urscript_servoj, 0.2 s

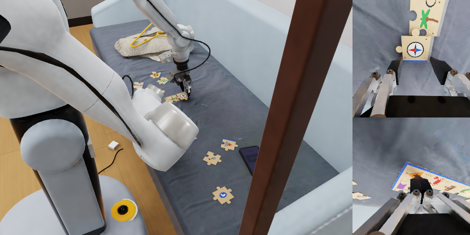R joints -21 75 -68 78 -91 17 -48, 397 84 11, 42 22 -88, -47 88 0, 0. L joints -12 -68 118 -41 32 -31 5, 565 341 23, 13 0 -99, -8 100 -1, 52. Camera 81 -682 823, 30 70 -64, 92 -40 -1
servoj([-0.3659, 1.3038, -1.1837, 1.3628, -1.5909, 0.3042, -0.8395]) # right
rq_move(255) # right
servoj([-0.2173, -1.1839, 2.0545, -0.7218, 0.5664, -0.5400, 0.0912]) # left
rq_move(119) # left

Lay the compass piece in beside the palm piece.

servoj([-0.2059, -1.1838, 2.0646, -0.7061, 0.5890, -0.5292, 0.0690]) # left
rq_move(147) # left
